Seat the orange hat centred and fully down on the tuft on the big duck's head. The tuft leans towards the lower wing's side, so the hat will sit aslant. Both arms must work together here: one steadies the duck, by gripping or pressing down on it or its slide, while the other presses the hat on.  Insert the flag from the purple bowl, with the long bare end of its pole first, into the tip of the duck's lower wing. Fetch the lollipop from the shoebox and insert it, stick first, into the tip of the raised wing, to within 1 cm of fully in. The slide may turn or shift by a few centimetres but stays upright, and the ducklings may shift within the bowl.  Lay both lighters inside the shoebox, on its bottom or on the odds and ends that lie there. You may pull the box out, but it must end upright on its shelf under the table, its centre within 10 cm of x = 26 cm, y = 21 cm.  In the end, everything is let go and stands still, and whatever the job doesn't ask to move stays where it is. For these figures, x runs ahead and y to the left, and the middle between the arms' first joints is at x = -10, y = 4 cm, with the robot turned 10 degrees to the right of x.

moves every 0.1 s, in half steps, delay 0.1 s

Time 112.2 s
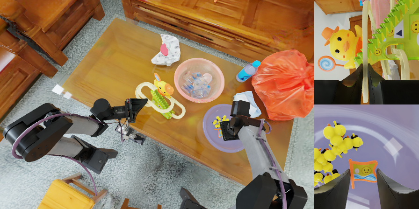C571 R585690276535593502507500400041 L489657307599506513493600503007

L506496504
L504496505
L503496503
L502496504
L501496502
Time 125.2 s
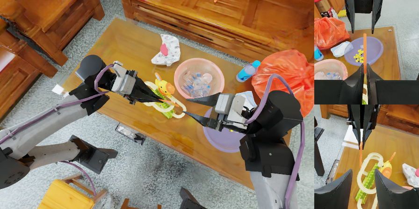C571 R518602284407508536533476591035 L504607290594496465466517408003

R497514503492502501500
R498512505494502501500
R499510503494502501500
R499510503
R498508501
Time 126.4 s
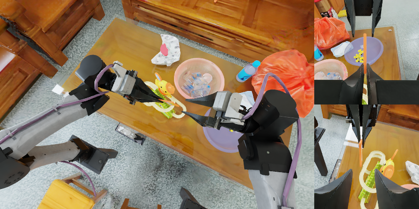C571 R517603285407509536534480592035 L504607290594496465466517408003

R474502501
R474498505
R478498510
R478498510
R481500511
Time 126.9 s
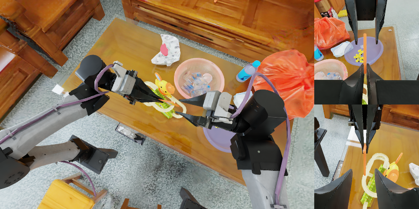C571 R512605285407510535533481593035 L504607290594496465466517408003

R481502513
R485502511
R487502510
R492498508
R496498506
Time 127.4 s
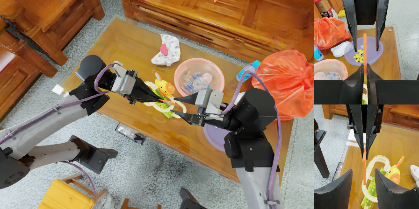C571 R508605286407511536533482593035 L504607290594496465466517408003

R500496504
R499494503
R499494503
R499494503
R499496503503502501465
R498496501502502499465
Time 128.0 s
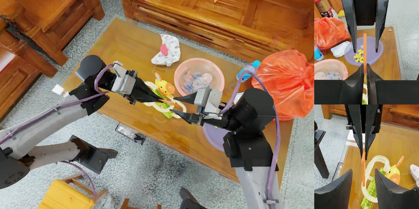C571 R508605287407510536534482592025 L504607290594496465466517408003

R499500498500500500486
hold
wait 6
L500500500500500500519
L500500500500500500519
L499500498500500500514
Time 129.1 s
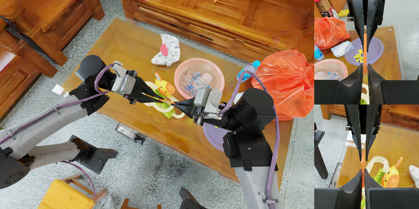C571 R508605287407510536534482592002 L504607290594496465467517407014

hold
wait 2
L488500503
L477500508
L460500513
L450496511
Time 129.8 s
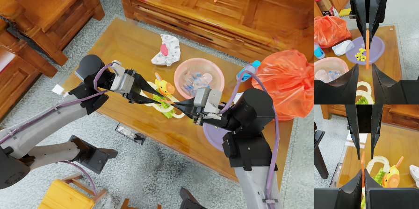C571 R508605287407510536534482592002 L503608291594496466467517407021

R517520504495506498499 L438514512516496497515
R533542510489514496499 L431532511534492492515
R559578524483522492499 L432558515559486485509
R580596539482530488499 L438574518575482482500
R590608556480536485499 L442584523587480484500
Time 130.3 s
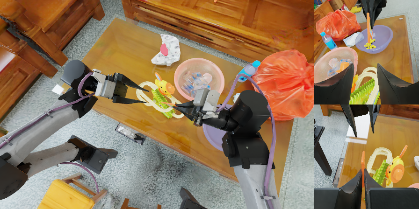C571 R512613288410515540539488591002 L489616297597497474477533409036

R588620571478538484499 L444586527594478485500
R568620570476534486499 L448584530601478486500
R555612565480530489499 L450586531603478490500
R528588553488520492499 L454584535602478494500
R510574543489514496499 L458582538602476499500
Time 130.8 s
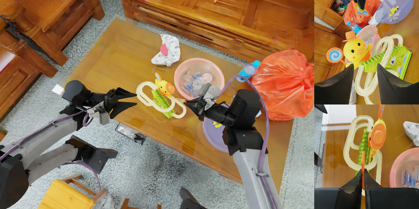C571 R523632299421528555555494583002 L477637301599501489493577437036

R498562531491510500499 L463580540600474504500
R492556526491506500499 L468576541597472507500
R489544514490504502499 L493558538581476510500
R495532509492502501499 L517548534564478511500
R501524506492502501499 L534526527542484510500
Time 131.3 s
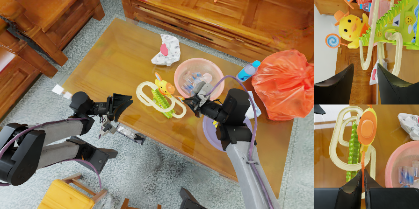C571 R523640304424530558559494580002 L472653306600504504496599484036

R501522506494502501499 L541520519521490508500
R501522506495502502499 L527506517512492503500
R501520506495502502499 L516498517509494500500
R499520503495500502499 L509490516506496499500
R498512501 L508490509
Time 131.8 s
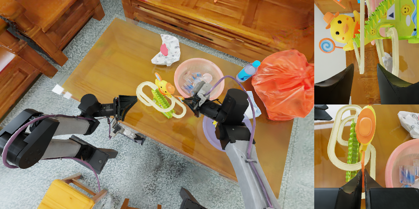C571 R524642305425530558560496580002 L476658309599508511492600500036

R500506500 L510490509
L510490507
L508492508
L504496505
L503498501
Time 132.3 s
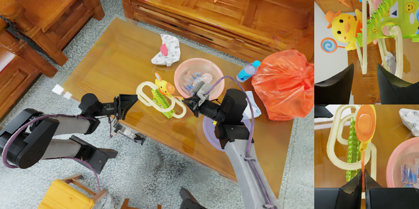C571 R524643305425531558560497580002 L477656310599507512493600502036

hold
hold
hold
hold
R496502500 L517500504500504500492
R494504501500502500499 L534502507500506500492
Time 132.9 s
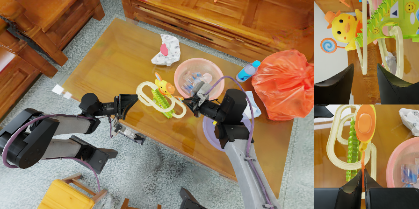C571 R524643305425531558560497580002 L477656310599507512492600502036

R489508500 L539504509498506501495
R487510499497504499499 L536504508500504500500
R487510501497506499499 L529502507
R490510502497508499499 L525502507
R495504502499508498499 L522500506
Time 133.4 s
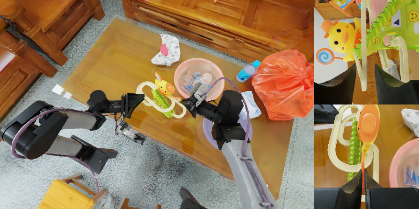C571 R521645305425530558560497580002 L485657311599508506492600503029

R499500503499506498499 L520500506
R502496504 L511500506
R502494504 L504500505
R502494504
R502492504
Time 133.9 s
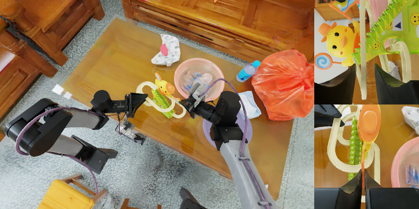C571 R521646305425531559562498579002 L488657311599508507492600504029

R501492502
R501492502
R500492500 L500500500497500499471
R498492501 L500500500497500499471
R498492501 L500500500497500499489
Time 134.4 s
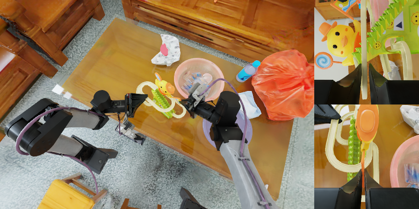C571 R521646305427532560563498578002 L489657312599507507492600503009

R500492500 L497504499498500501494
R500492500 L499504498498500501494
R500492500 L499504498498500501494
R500492500 L499504498
R500492500 L497504499
R500492500 L499504498
R500492500 L499504498
R500492500 L497504499
R500492500 L499504498
R500494500 L499504498
R500496500 L499504498
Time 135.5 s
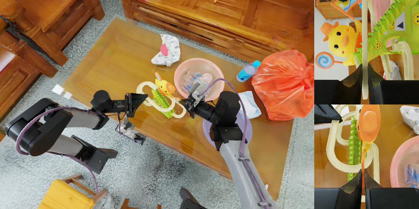C571 R521646305427531560563497578002 L489657312599507507493600503007

L499504498
L499504498
L499504498
L499504498
L497504499
R499500503
R498500505
R498500505
R498500505
R498500505
R498500505
R498500505
R500500504
R500502504
R499504503
R501506502
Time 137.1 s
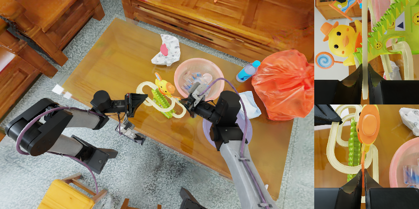C571 R521645305427531560563496578002 L489657312600507507493600503007

R501506502
R501506502
R501506502
R500508500
R500508500
R500508500
R500506500
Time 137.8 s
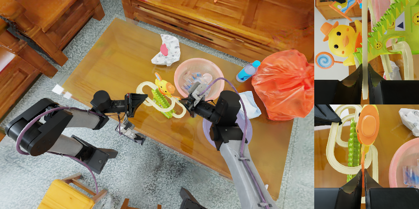C571 R521645306427531560563496578002 L489657312600507507493600503007

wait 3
R504502498
R508502499
R506502499
R506502499
R504502498
R501502497
R500504500
R500504500
R498506501
R498508501
R496508502
R496510502
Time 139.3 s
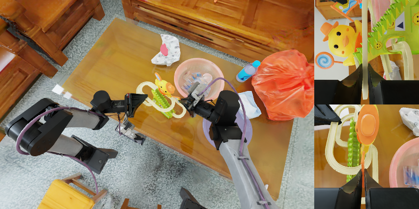C571 R520646306426531560562496578002 L488657311600507507493600503007

R498508501
R500508500
R502506499
R502506499
R502506499
R502506499
R502506499
R501506497
R501506497
R501506497
R501506497
R501506497
R499506498
R499506498
R499506498
R498504496
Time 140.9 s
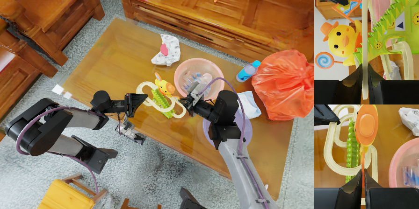C571 R520646306427531561563496578002 L488657311600507507493600503007

R498504496
R500500496
R505494496
R507494495
R509494492
R509494492
R508494492
R505494491
R505494491
R503494492
R505494491
R504490494
R505490496
R504488498
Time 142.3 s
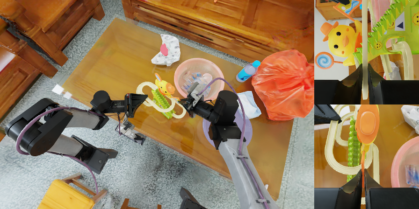C571 R520647306426532560562498578002 L489657311600507507493600503007

R504488498
R504488498
R504490500
R503492501
R501494502 L500500504
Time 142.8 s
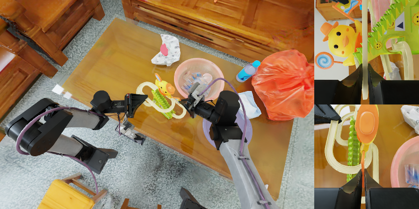C571 R521646305426532560562498578002 L489657311600507506493600503007

R498494501
R498494501
R498494501
R498496501
R498496501
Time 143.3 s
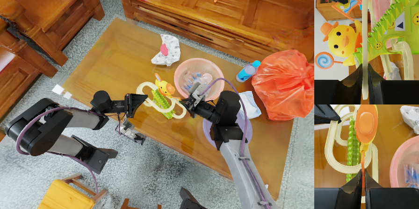C571 R521646305426531560562497578002 L489657311600507506493600503007

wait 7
R495500498
R491498495
R494500496
R497504497
R496512500
R494514501
R494516501
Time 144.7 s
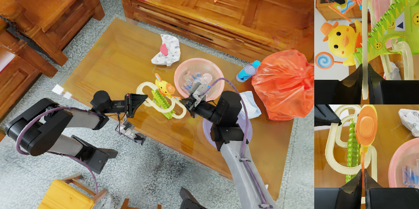C571 R521644305426530561562496578002 L489657311600507506493600503007

R491520500
R493520499
R493522499493500499499
R493520499493502499499
R493520499493502499499
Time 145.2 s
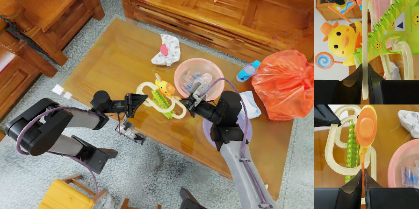C571 R521644305426530561562495578002 L489657311600507506493600503007

R493520499494502501499
R498520501
R501518502
R501514502
R499512503
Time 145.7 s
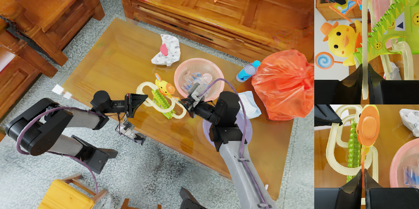C571 R520645305427531561563496578002 L489657311600507506493600503007

R498512501
R499510503
R501510502
R500506500
hold
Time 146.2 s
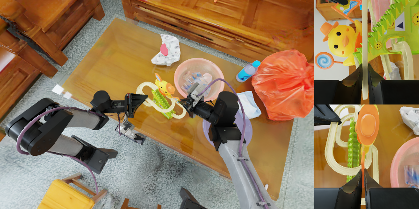C571 R520646305427531561563497577002 L489657311600507506493600503007

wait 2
R502504499
R504506498
R505508498
R505510498
R505508498
R505508498
R505508498
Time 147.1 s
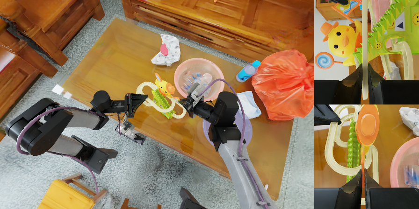C571 R520646305427531561563496577002 L489657311600507506493600503007

R505508498
R505508498
R503508497
R500508496
R500508496
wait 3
R497504499
R496508502
R493510503
R493512505
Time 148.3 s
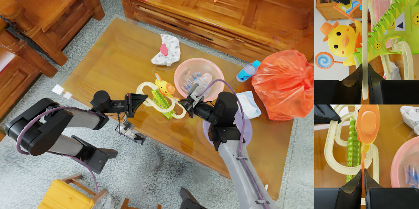C571 R520647305427531561563497578002 L489657311600507506493600503007

R497510503
R499508503
R499508503
R499508503
R501508502
R501506502
R501506502
R501506502
R501506502
R501506502
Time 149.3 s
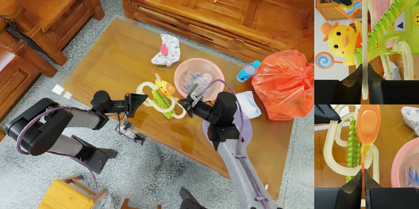C571 R520648306426530560562497578002 L489657311600507506493600503007

R501504502
R503504501
hold
hold
R500504500
R500504500
R501504502
R501504502
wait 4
R500502500499500498537
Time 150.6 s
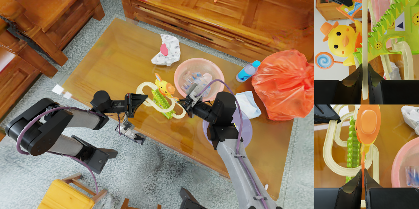C571 R519648306426531560562497578002 L489657311600507506493600503007

R500502500499500498537
R500486504506500499523
R497460508513498501500
R496458506513498501500
R497460503512498501500
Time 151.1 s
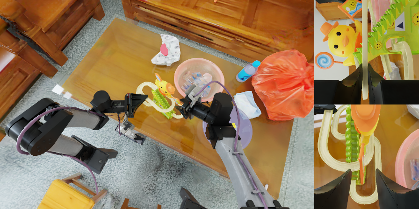C571 R520654306428535560564501577038 L489657311600507506493600503007

R504458498512498501500
R510458489509498500500
R517462484507498501500
R521474478504496500500
R530482474 L502500499500500500538
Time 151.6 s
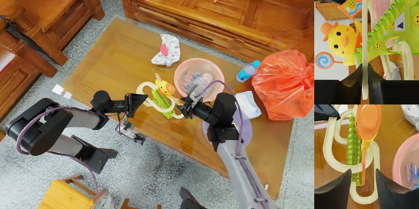C571 R520649305428532561564498577038 L489657311600507506493600503007

R531488471 L500500500500500500538
R540482461 L500494500504500498526
R549478452 L502486495507504497500
R550474454504496500500 L493486494507504497500
R541476460506494499500 L484486494507504497500
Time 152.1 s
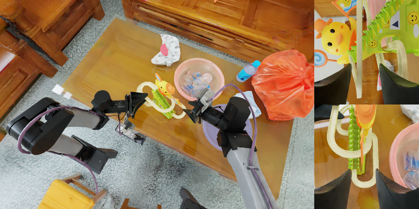C571 R529646299428533561565499576038 L488659312599509508491600499044

R521486473504494500500 L476486491507504497500
R508496483504494500500 L471484489507504497500
R501502488503494501500 L464480487510506498500
R501502488 L459480487510506498500
R502500490 L447480484510508498500
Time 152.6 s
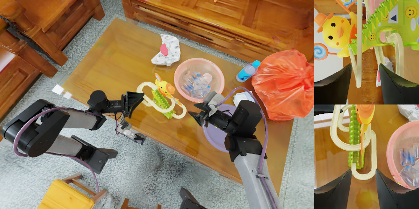C571 R532643296428532561564497577038 L483659312599509510491600498044

R505500491 L439482481510508498500
R504500494 L445482478510510498500
R502498495 L456482475512512497500
R500500496 L477484477512512497500
L490488478510512498500
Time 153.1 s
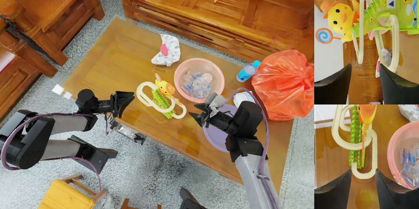C571 R533643295427531560563496578038 L472657313599509511492600498044

L496492482508510499500
L495490485508508499500
L497490488510506498500
L497488488509506496500
L498492490505504498500
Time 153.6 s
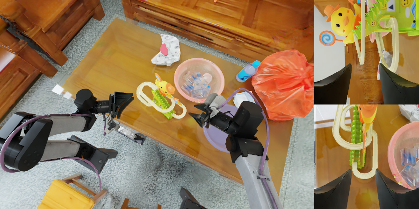C571 R533643295426531560562497578038 L472656311599508508492600500044

L498498495
hold
hold
hold
hold
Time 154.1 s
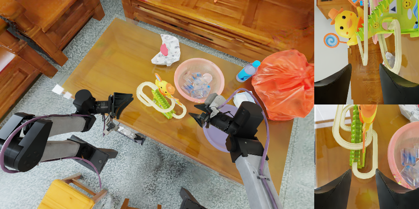C571 R533643295426531560562497578038 L472656310600507506493600502044

hold
hold
hold
hold
hold
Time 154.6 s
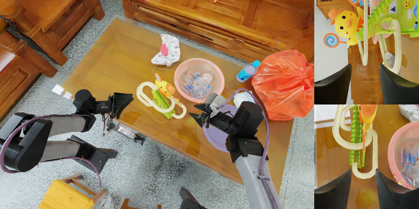C571 R533643295426531560562497578038 L472656310600507506493600502044

hold
hold
hold
hold
hold
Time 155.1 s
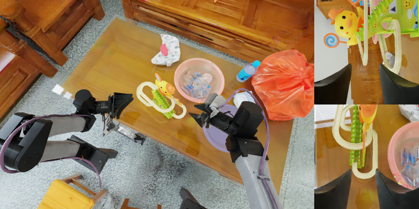C571 R533643295426531560562497578038 L471656310600507506493600502044

done
